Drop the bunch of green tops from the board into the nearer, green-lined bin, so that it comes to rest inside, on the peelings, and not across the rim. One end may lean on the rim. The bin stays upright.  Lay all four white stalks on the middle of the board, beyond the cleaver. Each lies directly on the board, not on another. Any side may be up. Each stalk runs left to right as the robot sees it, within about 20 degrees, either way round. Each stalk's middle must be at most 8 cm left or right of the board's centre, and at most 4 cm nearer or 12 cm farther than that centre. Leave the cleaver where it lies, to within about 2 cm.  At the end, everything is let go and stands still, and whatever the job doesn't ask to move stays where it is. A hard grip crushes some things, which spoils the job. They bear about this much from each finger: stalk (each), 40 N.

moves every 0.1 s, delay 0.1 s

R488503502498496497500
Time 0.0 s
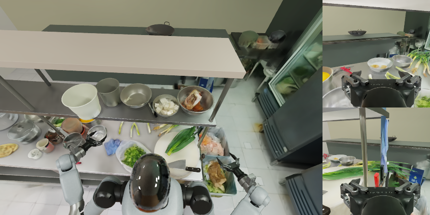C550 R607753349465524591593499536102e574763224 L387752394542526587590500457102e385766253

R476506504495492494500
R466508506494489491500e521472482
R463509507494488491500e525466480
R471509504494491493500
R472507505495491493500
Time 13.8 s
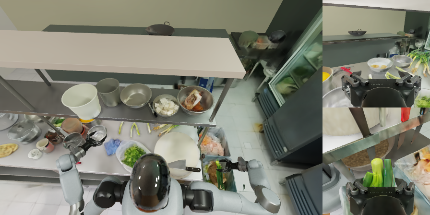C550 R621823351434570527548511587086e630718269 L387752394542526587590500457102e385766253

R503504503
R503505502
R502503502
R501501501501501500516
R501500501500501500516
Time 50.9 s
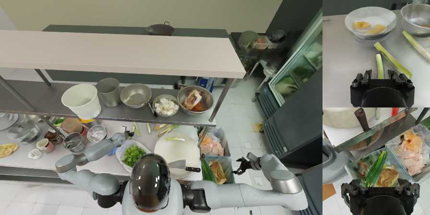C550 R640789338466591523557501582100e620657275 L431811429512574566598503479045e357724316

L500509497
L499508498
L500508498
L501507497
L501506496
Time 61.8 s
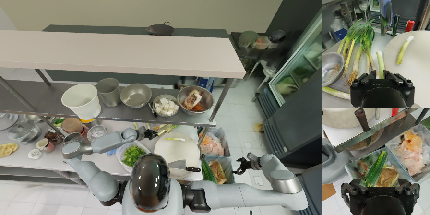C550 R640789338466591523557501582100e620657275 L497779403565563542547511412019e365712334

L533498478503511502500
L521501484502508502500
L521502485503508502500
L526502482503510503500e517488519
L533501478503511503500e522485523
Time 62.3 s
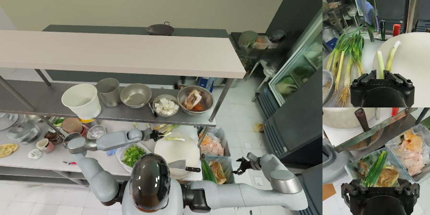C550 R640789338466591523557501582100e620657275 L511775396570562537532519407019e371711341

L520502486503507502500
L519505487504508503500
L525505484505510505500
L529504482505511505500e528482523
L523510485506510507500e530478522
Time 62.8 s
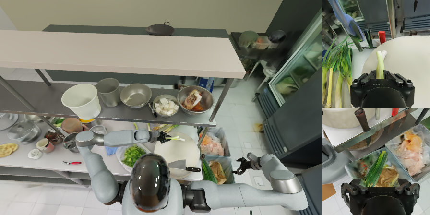C550 R640789338466591523557501582100e620657275 L526773389573562530515529405019e381706351

L520516487508509510500
L516523488507507509500
L512528490505505507500
L503529495502503505500e520487510
L500527496500501503500e515485507
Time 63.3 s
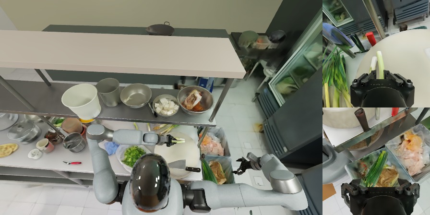C550 R640789338466591523557501582100e620657275 L536780384570566528499540409019e394700360

L495517502501500503514
L496511499500500502513
L496506499499500501509
L496507499
L496507499
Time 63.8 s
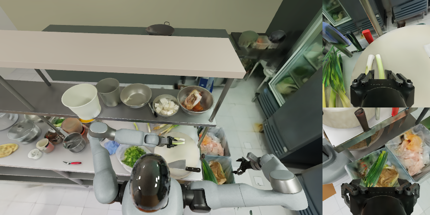C550 R640789338466591523557501582100e620657275 L536783383569567528497541409031e397697362

L496507499
L497505499
L496494499
L495484498
L493472497
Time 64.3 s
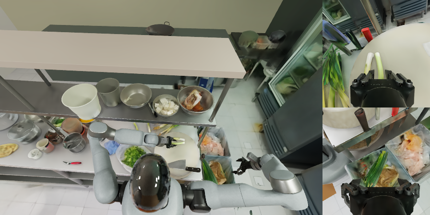C550 R640789338466591523557501582100e620657275 L534784383568568528497540408031e397695361

L493465495e490470492
L497474497e495475494
L499493498
L498504497
L500501498
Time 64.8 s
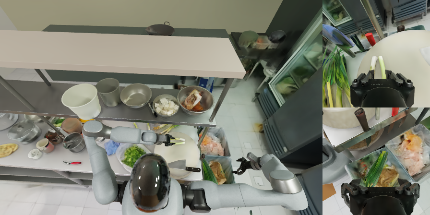C550 R640789338466591523557501582100e620657275 L532774383568568528497541409031e393687359

L500501498
L500501498
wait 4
L490501511500495500500
L479502522500490499500
L484502516500492499500
L484503514499492499505e495489495
L479503520499489499505e494487494
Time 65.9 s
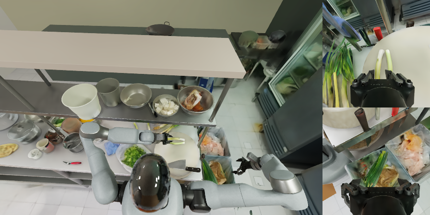C550 R640789338466591523557501582100e620657275 L526775389566567535508540409031e389688356

L477502525501488500500
L478503523500487499500
L476505523499486498500
L481504518499489499500e496495496
L483504517499488498500e499493498
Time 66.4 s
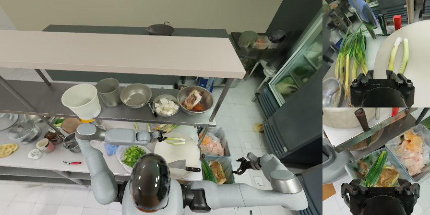C550 R640789338466591523557501582100e620657275 L514777400557566548530538412035e385688354

L478505522499485498500
L483506514499490499500
L485507514499489499506
L480508519499484497506e501504501
L479509520498482496506e501507502
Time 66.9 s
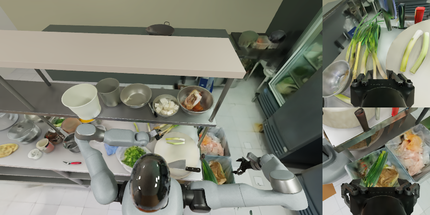C550 R640789338466591523557501582100e620657275 L504780409547566559550535421038e384689353

L478511520498482497500
L481512518498482496500
L484508517499482495500
L486506517500482495505
L487506516499483496505
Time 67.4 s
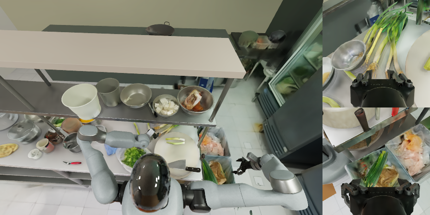C550 R640789338466591523557501582100e620657275 L491788418528566570576529442043e385695354

L488506516499483495500
L489504517500482495500e506523504
L489506515500482495500e507524504
L491505514499482494500
L489504514499482495500
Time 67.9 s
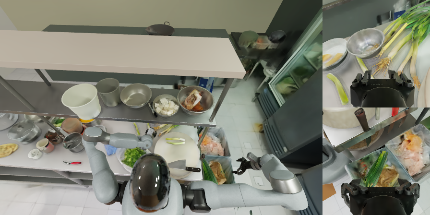C550 R640789338466591523557501582100e620657275 L482794424509566574593522469047e388704357

L490502515500482495500
L491503514500482494500
L491503514500482494500
L496500510500489496500
L498499509501491497500
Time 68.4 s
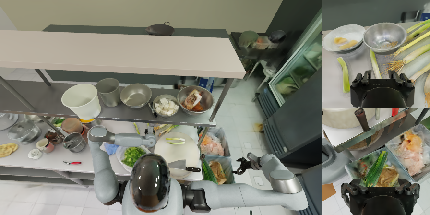C550 R640789338466591523557501582100e620657275 L475798429491568573599514499047e394711359

L496500509501489496500
L497500508500489496500
L499498508500493497500
L501497507501494497500e508494505
L498498507501492497500e510492506
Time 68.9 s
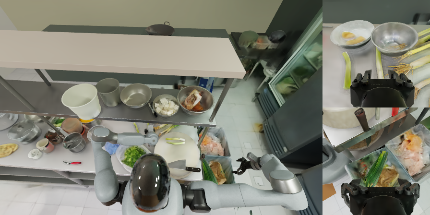C550 R640789338466591523557501582100e620657275 L472799432483569571598510514047e397713361

L496499508501492498500
L494502507500491498500
L497501505500494498500
L502498504e505492503
L504495503e504491503
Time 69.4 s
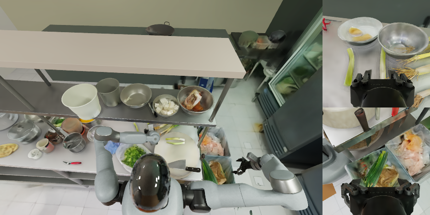C550 R640789338466591523557501582100e620657275 L469801433476569568596507527047e400712362

L502495504
L500499502
L501499502
L501499501
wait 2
L500507508501502499500
L500515515501504498500
L494522515500503499500
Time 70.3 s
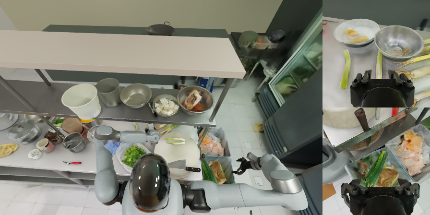C550 R640789338466591523557501582100e620657275 L472801436480568570597504524047e401711363

L492522514500502500500
L494520511
L494518509
L497516506
L498513504
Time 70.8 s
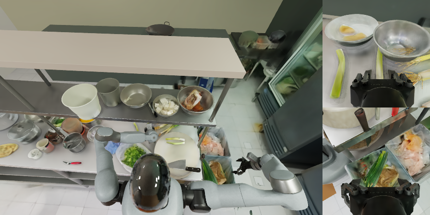C550 R640789338466591523557501582100e620657275 L470810443483568571598503521047e401715362

L498510502
L498508501
L498505500
L498503499
L499502499500500500492
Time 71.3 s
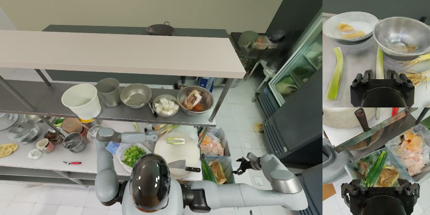C550 R640789338466591523557501582100e620657275 L469813444482568571598503521047e402717362

L499502499500500499492
L499502499500500500484
L498502499500500500484
L499501499500500500484
L500501499500500500484
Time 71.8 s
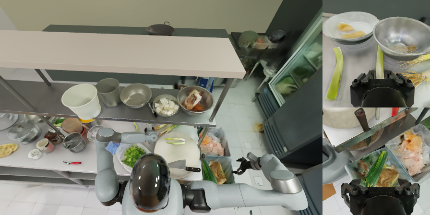C550 R640789338466591523557501582100e620657275 L469813444483568571598502521028e401717362

L500501499500500500484
L500501499500500500488
L500500499500500500492
L500500499500500500494
L500500500500500500494
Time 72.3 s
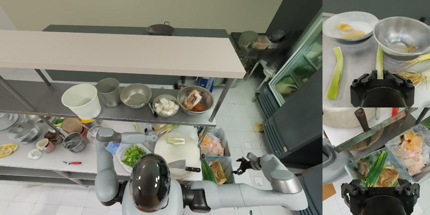C550 R640789338466591523557501582100e620657275 L469813444483568571598502521015e401717362

L499500500500500500494
L498499495
L497497490
L495493484
L494490481
L494480482
L494472483
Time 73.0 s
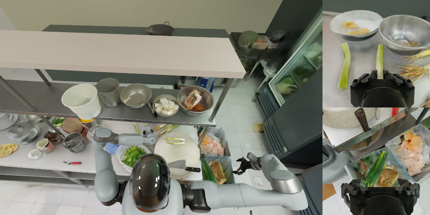C550 R640789338466591523557501582100e620657275 L466811436482569570598503522015e397715360

L496465489
L499463493
L503474499
L506485503
L504493503
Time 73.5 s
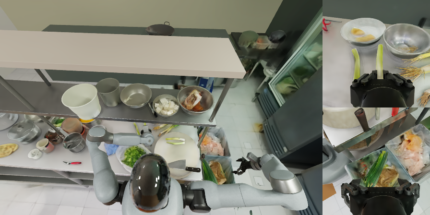C550 R640789338466591523557501582100e620657275 L463800431482569570598504521015e391708358

L504494504
L503495503
L502496502
L501497502
hold
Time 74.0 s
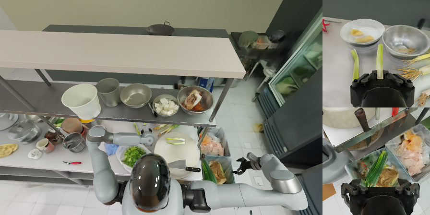C550 R640789338466591523557501582100e620657275 L464799432483568571598503521015e391708358

hold
hold
L496499496500501500490
L492499492499503500490
L495496484499507501490
L498494479499509501490
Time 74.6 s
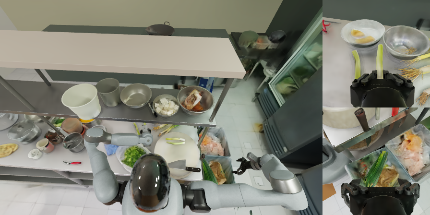C550 R640789338466591523557501582100e620657275 L463797430485568571598502519015e388707356

L508493472498512501490
L515491470498514502490
L513495479499510501490
L513496481499509501490
L518493479499511502490e500489500
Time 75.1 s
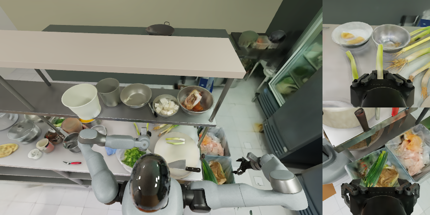C550 R640789338466591523557501582100e620657275 L469791420498569572600503500015e382703353

L524489476499513501490e501488501
L525491476499513501490
L526492476499513502490
L525492477499513502490
L527492477499515501490
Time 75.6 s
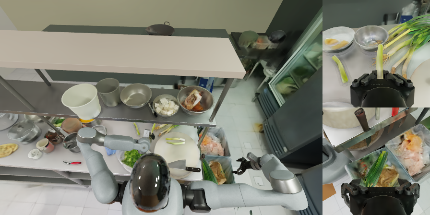C550 R640789338466591523557501582100e620657275 L482784410512569571598505478015e382698353

L527492477499516501490
L519494484500512501490e498501499
L520495484501513501490e497503498
L525494480500517501490
L526494478500519501490
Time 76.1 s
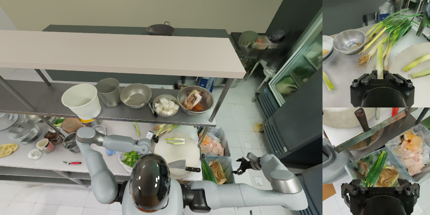C550 R640789338466591523557501582100e620657275 L496780400529570565588506454015e382696353

L524493482502518501490
L521497482502518502490
L519500481501519502490
L516504482501519503490e496500497
L513505485501518503490e497500498
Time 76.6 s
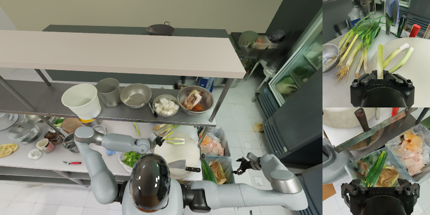C550 R640789338466591523557501582100e620657275 L510776390550568554566510426015e382693352

L514505487501517501490
L514503489502517501490
L512508487502518502490
L512509487502518502490
L511511487501517502490e510486505
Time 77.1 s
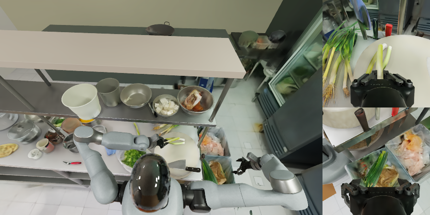C550 R640789338466591523557501582100e620657275 L519776382564567537537515408015e382692352

L511511488501517502490e513486507
L510512490502516502490
L509514491502514501490
L507516492501512501490
L505518493500510501490
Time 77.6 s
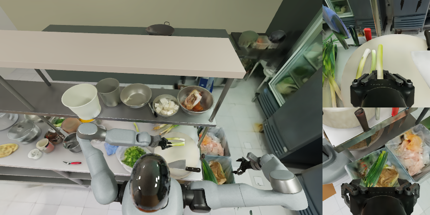C550 R640789338466591523557501582100e620657275 L527778375572566519508519402015e387688355

L502520495500506501490
L499522496499503502490
L497516496499502502514
L496510498499500501514
L496508499499500501511
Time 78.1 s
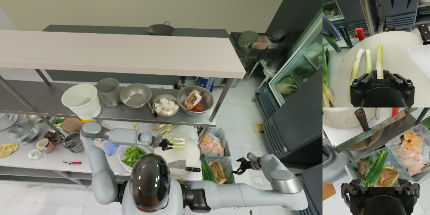C550 R640789338466591523557501582100e620657275 L529783374574566513500520402020e390689357

L496508498
L496508498
L496508498
L497505498
L497493499
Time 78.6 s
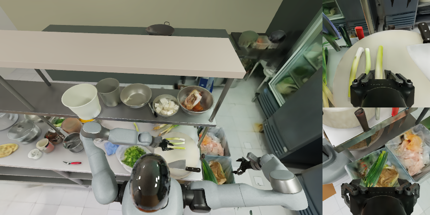C550 R640789338466591523557501582100e620657275 L528785373573567513500520402027e390689357

L496483499
L492472499
L491466498e480491486
L496474499e486497490
L502487500
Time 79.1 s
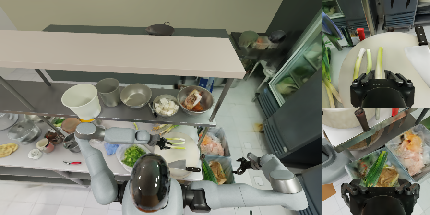C550 R640789338466591523557501582100e620657275 L523777373572568513500519402027e385685353

L503495499
L503495500
L503494501
L503494500
L502496500
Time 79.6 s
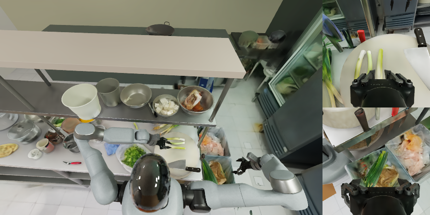C550 R640789338466591523557501582100e620657275 L524775373573568513500519402027e384685353

L501498500
L501498501
hold
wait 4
L488502509499494500500
L477503519498488500500
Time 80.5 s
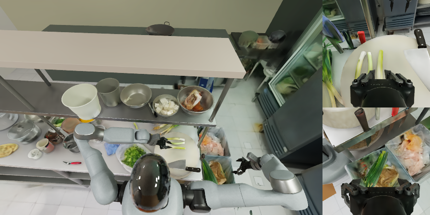C550 R640789338466591523557501582100e620657275 L523775374573567514501519402027e383685352

L471506522497486500506
L471509519497486500506
L473511516497487500500
L472513514496487500500
L469514517496486500500
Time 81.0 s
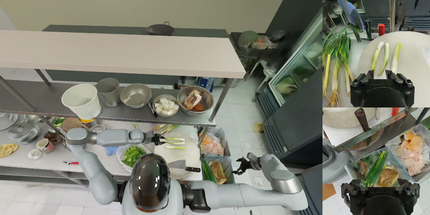C550 R640789338466591523557501582100e620657275 L511774386569566529525516404033e374688345

L473514514497487501500
L473515513497487501505
L471516514496485500505
L474516512497487500500
L476517510497488500500
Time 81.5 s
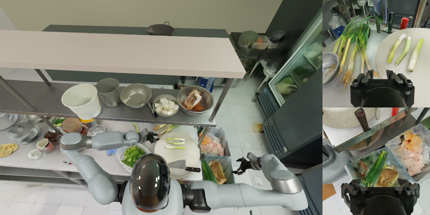C550 R640789338466591523557501582100e620657275 L498778396561567543548513413037e368692338

L473519513496485500500
L477517510497488500500
L478518509497487500505
L472522512497482500505
L481518505498489500500
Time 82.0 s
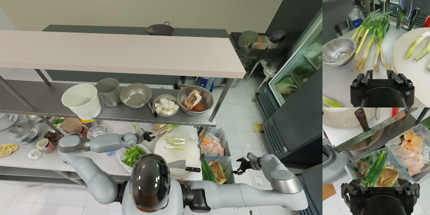C550 R640789338466591523557501582100e620657275 L486783405549567555569509428040e365695336

L483520503498489500500
L478525508497483500500
L477533505497480500505
L480533504498481500505
L481531503497481500505
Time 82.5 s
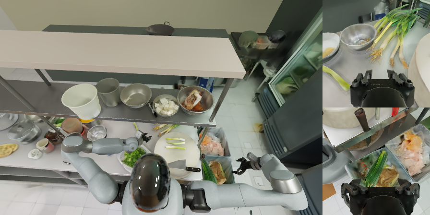C550 R640789338466591523557501582100e620657275 L475793410532568566587506451044e367701338

L481526505498480500500
L481519509499480500500e511523509
L480515510498481500500e509523507
L479510514499480499500
L479506516499480499500
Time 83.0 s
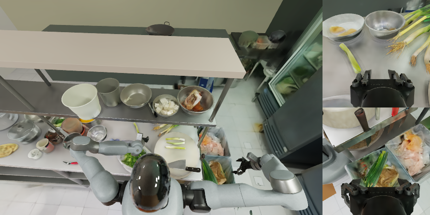C550 R640789338466591523557501582100e620657275 L464803415507570571599505485048e372710343

L477503517499481499500
L476499520500480498500
L476497519500481498500
L480496517500484499500
L483496514500487500500
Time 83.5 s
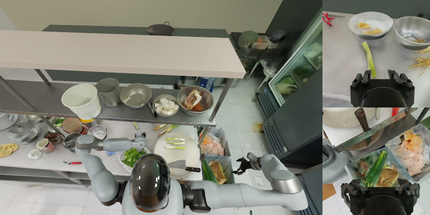C550 R640789338466591523557501582100e620657275 L451803424485571569598502519048e377713347

L488496511500490500500
L490497509500492499500
L491497508500494499500
L492497506500495500500
L494497505500495500500
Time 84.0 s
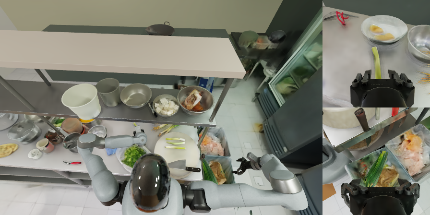C550 R640789338466591523557501582100e620657275 L445801428475571566594501534048e379713349

L495497505500496500500
L494497506500496500500e504489505
L494497506500496499500e505487506
L494501503
L494506498
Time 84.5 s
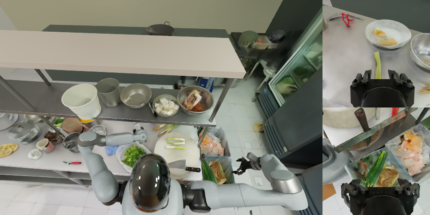C550 R640789338466591523557501582100e620657275 L443798432473571565592499540048e380710350

L496506497
L497505497
L496505497
L497504498
L499502499
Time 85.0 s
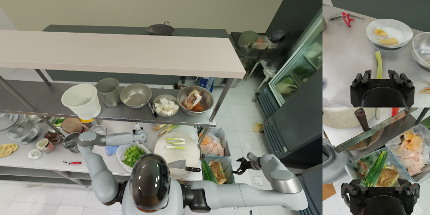C550 R640789338466591523557501582100e620657275 L443799431472571564592500540048e380710351

hold
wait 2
L497509505499498500500
L495518511498497499500
L494523513
L494521513500498500500
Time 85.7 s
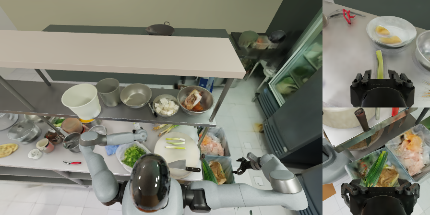C550 R640789338466591523557501582100e620657275 L441803434471572563591500542048e382711351

L496519510
L496518508
L496515505e506502504
L497512504e506500504
L499507503
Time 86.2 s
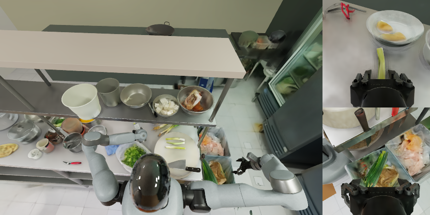C550 R640789338466591523557501582100e620657275 L439813438470573562590500543048e384714353

L500504504
L501503501
L500503499
L500502499499500500492
L500502499499500500492
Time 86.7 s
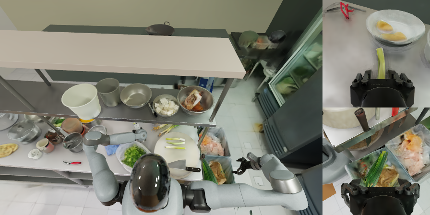C550 R640789338466591523557501582100e620657275 L439813439470572562590500544047e385714353

L501502499499500500484
L502502498500500500484
L502502498500500500484
L502502498499500500484
L501502498499500500484
